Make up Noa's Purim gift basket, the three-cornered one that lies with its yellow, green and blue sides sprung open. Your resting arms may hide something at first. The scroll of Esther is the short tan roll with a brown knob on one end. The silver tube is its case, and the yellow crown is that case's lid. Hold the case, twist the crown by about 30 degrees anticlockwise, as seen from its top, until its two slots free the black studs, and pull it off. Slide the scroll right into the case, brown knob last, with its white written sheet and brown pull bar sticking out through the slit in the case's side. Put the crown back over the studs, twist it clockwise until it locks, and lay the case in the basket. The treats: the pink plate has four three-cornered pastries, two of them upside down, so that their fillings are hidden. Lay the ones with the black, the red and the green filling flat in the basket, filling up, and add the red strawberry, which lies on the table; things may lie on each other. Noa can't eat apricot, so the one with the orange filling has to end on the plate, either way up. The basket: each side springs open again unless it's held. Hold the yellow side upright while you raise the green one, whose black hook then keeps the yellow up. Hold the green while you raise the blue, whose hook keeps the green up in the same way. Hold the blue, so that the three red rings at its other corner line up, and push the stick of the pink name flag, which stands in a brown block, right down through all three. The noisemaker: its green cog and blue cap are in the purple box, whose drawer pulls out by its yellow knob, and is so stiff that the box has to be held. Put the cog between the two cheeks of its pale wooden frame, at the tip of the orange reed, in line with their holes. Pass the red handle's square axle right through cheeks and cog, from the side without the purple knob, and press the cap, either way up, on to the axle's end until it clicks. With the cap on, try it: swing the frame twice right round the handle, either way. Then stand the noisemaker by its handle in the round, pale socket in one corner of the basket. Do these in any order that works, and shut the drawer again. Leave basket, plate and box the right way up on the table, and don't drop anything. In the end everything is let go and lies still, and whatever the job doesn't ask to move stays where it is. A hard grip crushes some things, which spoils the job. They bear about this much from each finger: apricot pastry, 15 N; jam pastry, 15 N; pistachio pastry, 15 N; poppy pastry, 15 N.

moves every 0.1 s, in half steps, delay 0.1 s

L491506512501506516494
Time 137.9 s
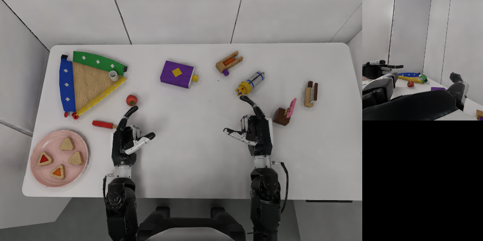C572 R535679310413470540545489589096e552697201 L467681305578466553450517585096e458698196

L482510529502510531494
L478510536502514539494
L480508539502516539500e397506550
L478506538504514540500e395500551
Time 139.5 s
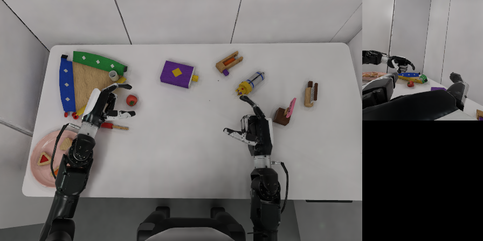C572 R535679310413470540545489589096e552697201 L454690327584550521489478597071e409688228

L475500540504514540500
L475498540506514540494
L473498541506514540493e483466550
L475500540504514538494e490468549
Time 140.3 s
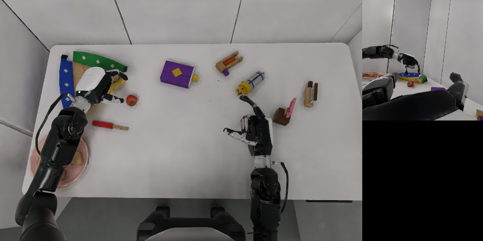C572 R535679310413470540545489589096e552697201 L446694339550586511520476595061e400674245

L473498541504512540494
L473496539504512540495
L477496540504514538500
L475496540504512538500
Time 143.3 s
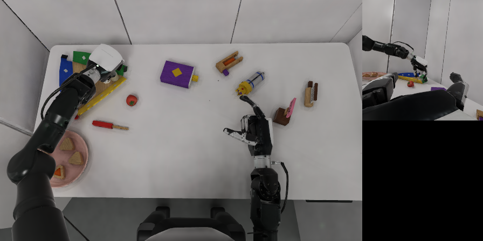C572 R535679310413470540545489589096e552697201 L434704359478596514557501582041e404656268

L494524499
L498524498
L507516497
L507518495
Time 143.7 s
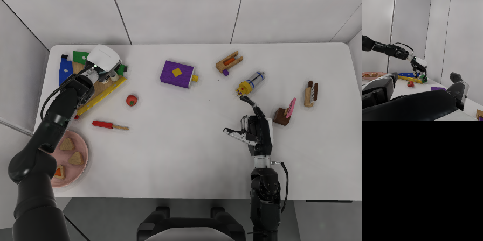C572 R535679310413470540545489589096e552697201 L431706360478596514555501584041e405656269

L507520495
L509524496e503498505
L509524494e503496505
L503518495498502502461
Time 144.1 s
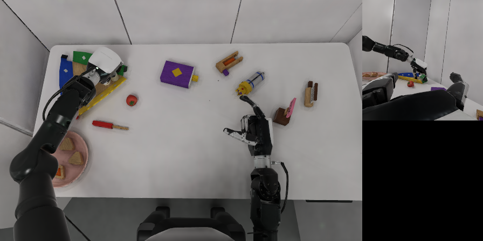C572 R535679310413470540545489589096e552697201 L432709360478597513556501583041e406656269

L502504500500500500461
L502500500500500500476
L504500501500500500476
L504500501500500500476
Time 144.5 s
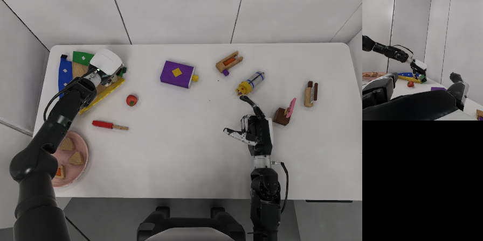C572 R535679310413470540545489589096e552697201 L432711359478597513556502583029e405656269

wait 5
L501474504502500498490
L502448509504500499490
L507432506506502499490
L504424503506502499490
L502428492502500498490
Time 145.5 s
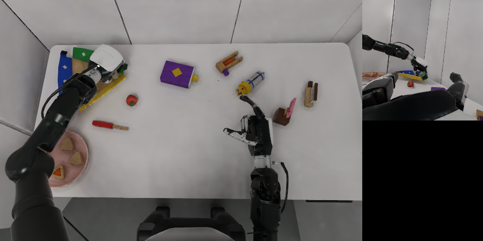C572 R535679310413470540545489589096e552697201 L434703359478597514557501582029e404654269

L501432484498496500490
L496454491
L496476499
L494492501
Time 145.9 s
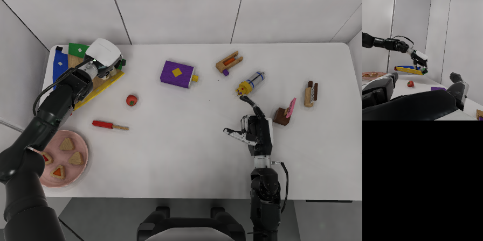C572 R535679310413470540545489589096e552697201 L436694357478597513556501583029e400650269

L494496501
L494496501
L494496501
L494498501
hold
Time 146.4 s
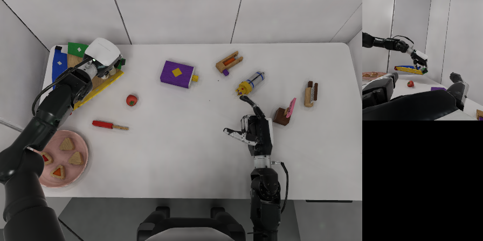C572 R535679310413470540545489589096e552697201 L435694357478597513556501583029e400650268

hold
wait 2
L521502478500506502490
L540502455497514504490
L554506440497518504490
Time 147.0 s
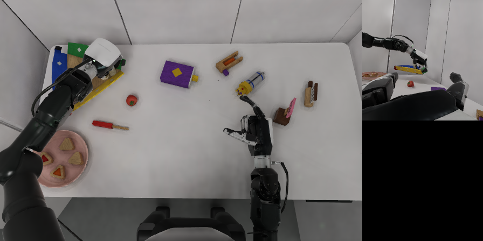C572 R535679310413470540545489589096e552697201 L437693355478597513557501582029e399650268

L533508460497512504490
L531508460497512504490
L539504451497514504490
L553500444499516504490
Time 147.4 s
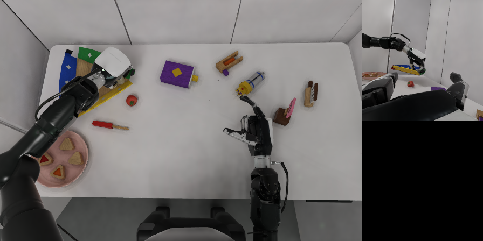C572 R535679310413470540545489589096e552697201 L445693347478597514564504576029e397651265

L536502463500512502490
L536504463498512502490
L542504454497514504490
L557500444497518504490
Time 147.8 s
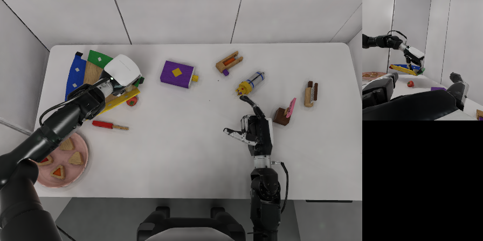C572 R535679310413470540545489589096e552697201 L452692339478596515571505571029e396652264

L541502460498512502490
L541502462500512502490
L549502453500514502490
L561500441498518502490
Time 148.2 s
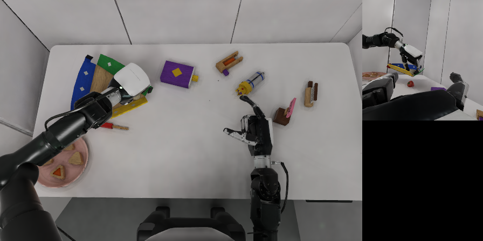C572 R535679310413470540545489589096e552697201 L459691331477596516576507565029e396652264

L543504460498514502490
L541504462498512500490
L549506453498514502490
L559506443500518502490
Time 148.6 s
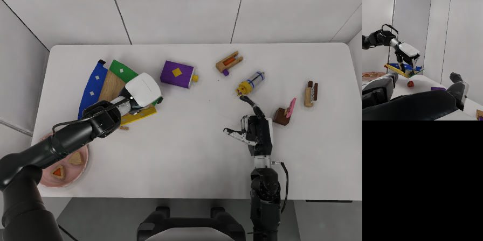C572 R535679310413470540545489589096e552697201 L467691323478596517581509558029e398654264

L566510440500518500490e527534499
L564512440498518498490e529540496
L564516440497516495490
L561516441499516496490
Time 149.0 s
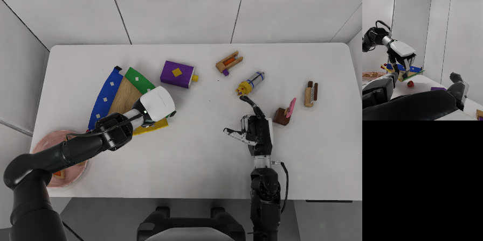C572 R535679310413470540545489589096e552697201 L478692313479596519587509549029e402658265

L562520439498516498490
L562522439498516498490
L562526439497516495490e540550486
L561528441497514493490e541554480
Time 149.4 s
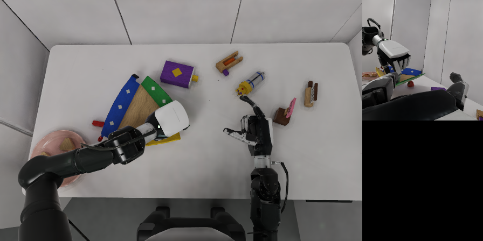C572 R535679310413470540545489589096e552697201 L488695303482596522591508540029e408664264

L564530438497514493490
L542520456498510498490
L542518456499510496490
L548520455501512494490
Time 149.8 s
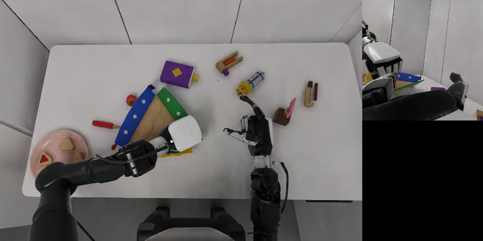C572 R535679310413470540545489589096e552697201 L497699295486596523594505534029e414672261

L554522448499514494490
L544518454497512495490
L529524469496508497490e523530478
L518530481e515528477
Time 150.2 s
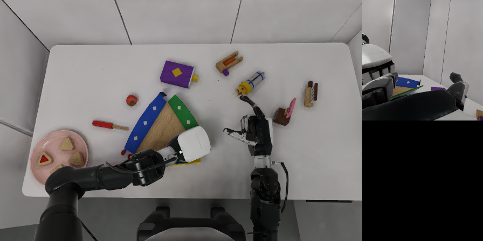C572 R535679310413470540545489589096e552697201 L504702288490597524596503528029e418676259

L513532486
L509528488498502502490
L508524489
L508520491
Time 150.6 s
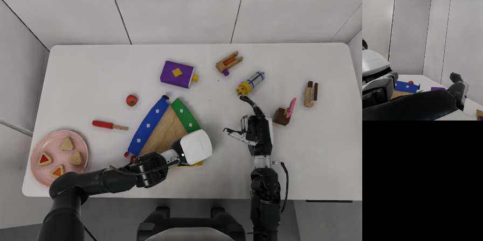C572 R535679310413470540545489589096e552697201 L505707287490597523596503528029e419679256

L508518491
L506518491
L506518493500504498490
L508518493
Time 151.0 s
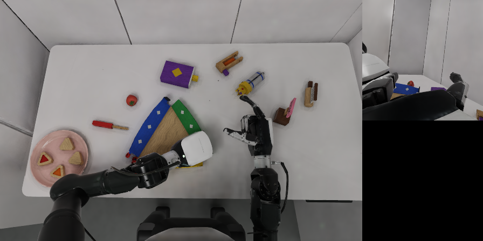C572 R535679310413470540545489589096e552697201 L506709287491597524596502527029e419680255

L503514495500502500522
L503508495500502500522
L504506493500502502517
L504504493500502502505
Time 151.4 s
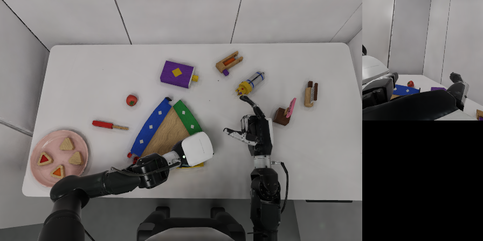C572 R535679310413470540545489589096e552697201 L506710287492597524596501527037e419681254

L504504493
L502506492
L502506492
L501504494
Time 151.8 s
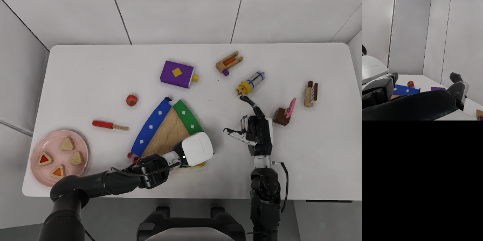C572 R535679310413470540545489589096e552697201 L506710287492597525596501526038e419681254

L501504494
L501504494
L501504494
L501504496
L501504496
L501504496
L501504496
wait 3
L497454504503498495500
L494404509506496489500
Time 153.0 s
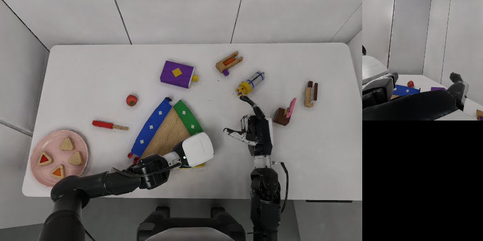C572 R535679310413470540545489589096e552697201 L507711286491597524597502526039e419681254

L454414513501480484500
L410448520495464483500
L383484512491458484500
L380490507494458482500e423514392
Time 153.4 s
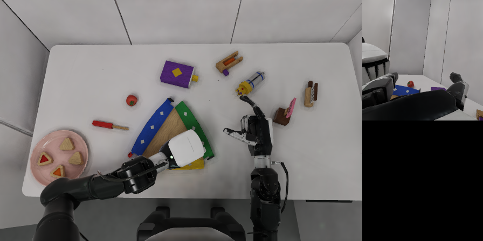C572 R535679310413470540545489589096e552697201 L498701284496598519593496537039e412679250

L384482508496458481500e433512384
L384482508494458480500
L384484508494458480500
L379484513497458483500e449486391
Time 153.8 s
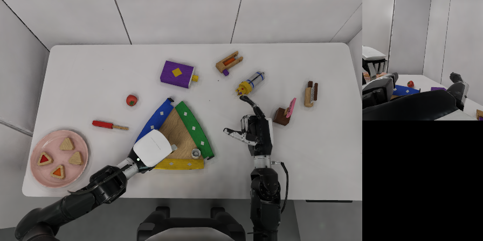C572 R535679310413470540545489589096e552697201 L478701283505599511580490559039e399680230

L375488512497458485505e462488390
L375492510495456485505
L373492510495456487505
L371490512497458487505
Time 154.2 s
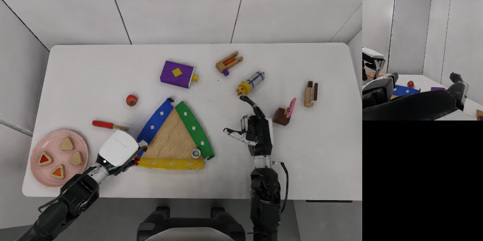C572 R535679310413470540545489589096e552697201 L459700283516599506562485577040e391677211

L371488512496458489505e487478417
L371490510496460491505e498486422
L378488507497460487505
L378488507497460487505
